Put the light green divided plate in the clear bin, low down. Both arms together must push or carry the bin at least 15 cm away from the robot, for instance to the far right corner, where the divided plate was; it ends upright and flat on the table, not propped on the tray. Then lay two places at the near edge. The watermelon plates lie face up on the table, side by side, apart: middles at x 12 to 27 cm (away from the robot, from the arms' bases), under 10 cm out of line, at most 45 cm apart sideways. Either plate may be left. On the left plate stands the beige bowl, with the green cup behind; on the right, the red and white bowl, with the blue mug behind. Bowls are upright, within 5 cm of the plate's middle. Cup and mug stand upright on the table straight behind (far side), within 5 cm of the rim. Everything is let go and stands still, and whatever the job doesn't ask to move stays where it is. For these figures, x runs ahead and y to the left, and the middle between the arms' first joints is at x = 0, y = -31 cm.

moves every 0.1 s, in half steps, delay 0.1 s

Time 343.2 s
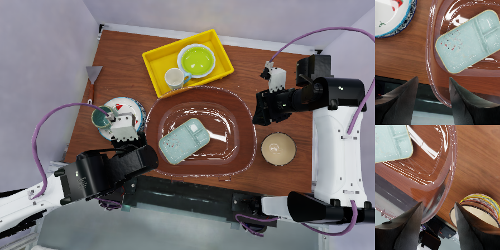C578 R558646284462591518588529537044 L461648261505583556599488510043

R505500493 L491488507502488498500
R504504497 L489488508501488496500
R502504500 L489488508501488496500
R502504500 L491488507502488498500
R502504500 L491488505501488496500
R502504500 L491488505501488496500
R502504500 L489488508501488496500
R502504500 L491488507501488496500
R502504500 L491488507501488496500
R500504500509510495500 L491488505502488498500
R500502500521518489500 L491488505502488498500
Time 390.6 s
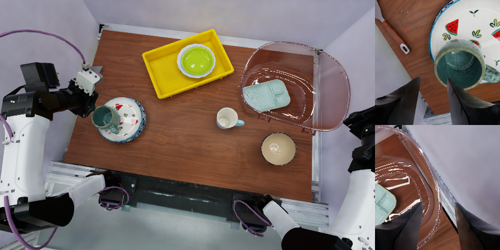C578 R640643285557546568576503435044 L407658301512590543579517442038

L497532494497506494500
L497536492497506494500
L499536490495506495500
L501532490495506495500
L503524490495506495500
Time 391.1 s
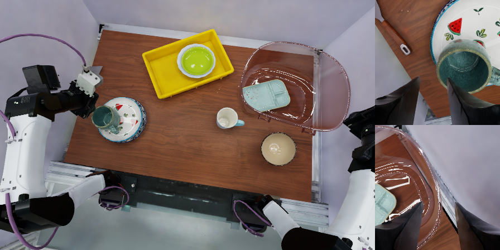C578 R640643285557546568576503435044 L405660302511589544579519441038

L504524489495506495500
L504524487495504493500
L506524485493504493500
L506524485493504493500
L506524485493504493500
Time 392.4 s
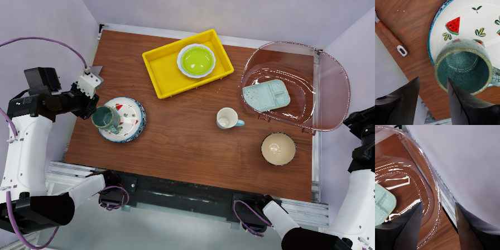C578 R640643285557546568576503435044 L406662301514589543578516440038

L501506494
L501506494
L501506494
L501504496
L501504496
L501504496
L501504496
L501504496
L501504496
L501504496
L499520496498500498500
L498538498497500496500
L496550503499500494500
L494548513505500493500
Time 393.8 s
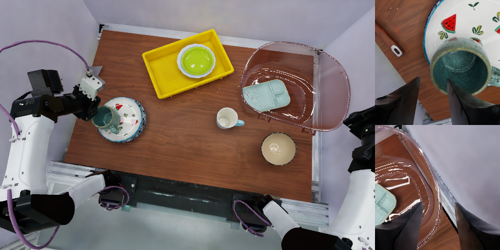C578 R640643285557546568576503435044 L406668299516591539578512439038

L495540521509500495500
L496532525512500496500
L498520525512502498500
L497512523510502499500
L497502521510502501462
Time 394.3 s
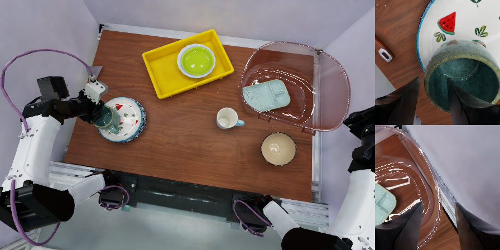C578 R640643285557546568576503435044 L406675299519590540579510439038

L496498517508500501462
L498498514506500501476
L499498508504500499492
L499498508504500499492
L499498508504500499492
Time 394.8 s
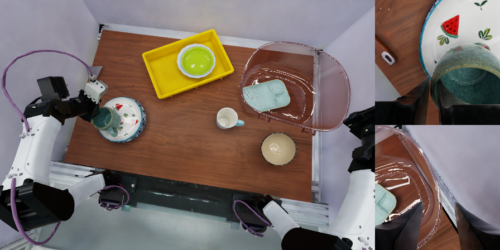C578 R640643285557546568576503435044 L405675300519589541578511439009

L500448512509500505492
L501400518516498512492
L500372516516498516492
L496356517517496522492
L501388508514496516492
L503426495510496511492
L501458490505494505492
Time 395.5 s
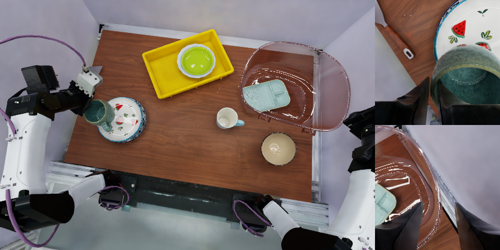C578 R640643285557546568576503435044 L404660303513588545577520439009

L501464494507494505492
L500462502511494504492
L501460506513496504492
L501460508513496504492
L501460508513496504492
L501460508513496504492
L501460508513496504492
L501460508513496504492
L501460508513496504492
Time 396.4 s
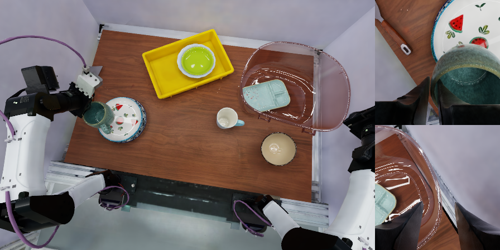C578 R640643285557546568576503435044 L404660301512589543577519439009

L501466508510496503492
L501478506506498501492
L501492504
L501498504
L499496506
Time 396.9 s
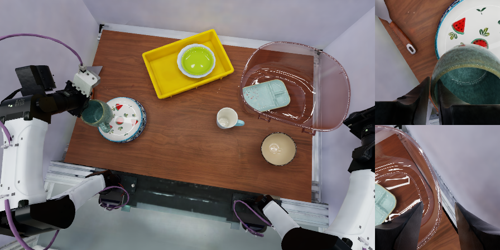C578 R640643285557546568576503435044 L405657301511588546578522441009

L499496506
L499496506
L499496506
L499496506
L499496506
L499496506
L499496506
L501498506
L501500504
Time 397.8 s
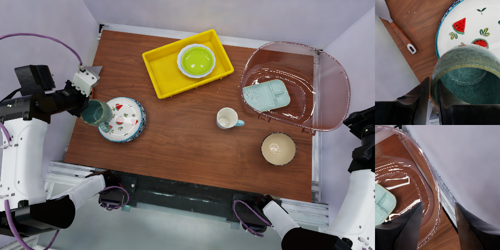C578 R640643285557546568576503435044 L404656302510588547578522441009

L501502504
L501502504
L499502504
L526500514504498499492
L554496526506496499492
L557496528506496499492
L565502529506490499492
L561506530504484499492
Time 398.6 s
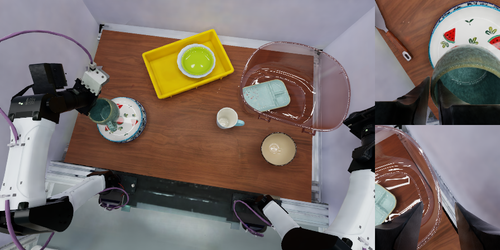C578 R640643285557546568576503435044 L414656303512588547577522440009

L567512531502482500492
L577516531502482498492
L575520531502478498492
L575518531502476498492
L577518531504474497492
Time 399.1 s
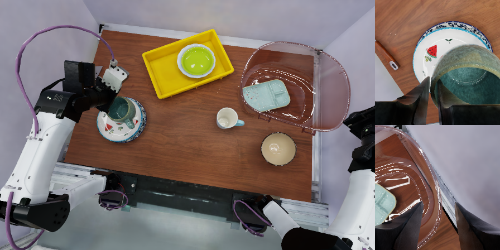C578 R640643285557546568576503435044 L430658305509589545580521443009

L579518531506472497492
L579520529506470497492
L579524527506466497492
L578530525506464497492
L574532524506462499492
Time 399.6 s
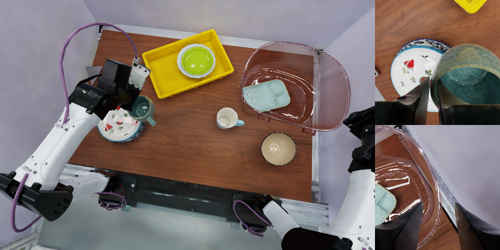C578 R640643285557546568576503435044 L448663307505589545586519452009

L572540520506460499492
L569544516508458499492
L559544516508458499492
L552554511508458499492
L546562511508458499492
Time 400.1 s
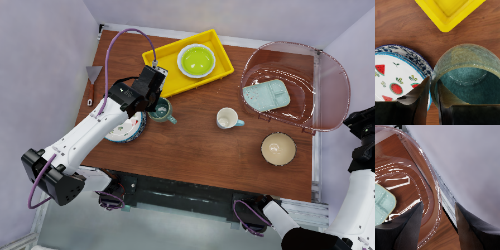C578 R640643285557546568576503435044 L462671307497590543593519468009

L532554511508464501492
L517566506505470503492
L504576499503476506492
L494566501503482508492
L488570498501488510492
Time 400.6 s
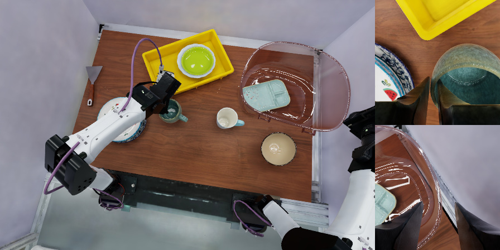C578 R640643285557546568576503435044 L468681306491590543597518483009

L486566498501492510492
L486554500503494508492
L486546502503494508492
L478554491498496512492
L471564484494496515492
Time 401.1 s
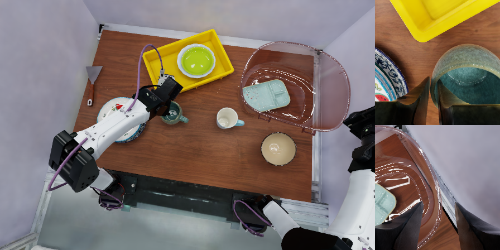C578 R640643285557546568576503435044 L468685306490590542597518484009

L473562484494496515530
L473562484494496515530
L471560482492498515526
L471548482492498515500
L471542484492498515500
L471540482492498515500
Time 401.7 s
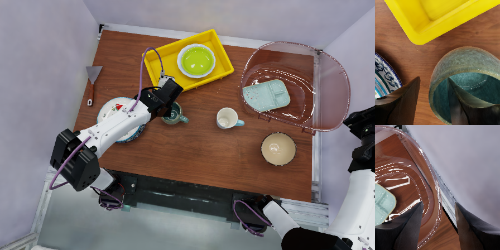C578 R640643285557546568576503435044 L469688306490590543597518486038

L469540482492500517500
L480502487494500515500
L488462490496500513500
L491422491498500512500
L491396491498498512500
L480390485497498510500
L471388480497498508500
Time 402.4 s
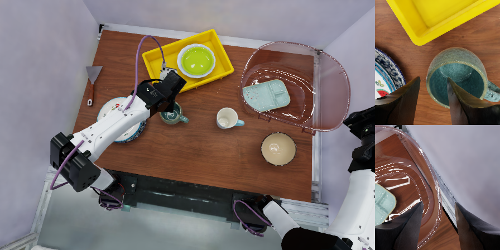C578 R640643285557546568576503435044 L474672309493589546598515486038

L464430475494498511500
L462468473492498513500
L462506473488498516500
L466520477488498518500
L471520484492498515500
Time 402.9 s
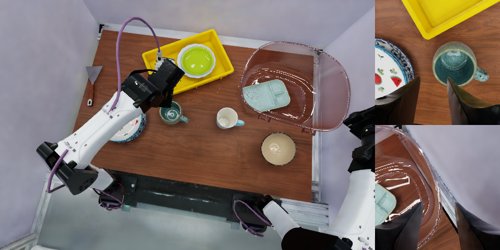C578 R640643285557546568576503435044 L472660308494588546598514486038

L474518488494498513500
L476518489494498513500
L476518489494498513500
L476518489494498513500
L476518491494498513500
L476518491494500513500
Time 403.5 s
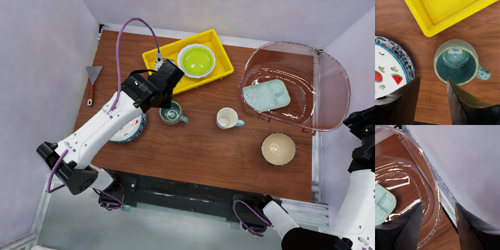C578 R640643285557546568576503435044 L472661307493589545598515487038

L479516493496500511500
L481516495496500511500
L481516495496500511500
L481516495496500511500
L481516495496500511500
L481516495496500511500
L481516495497498510500
L483516496497498508500
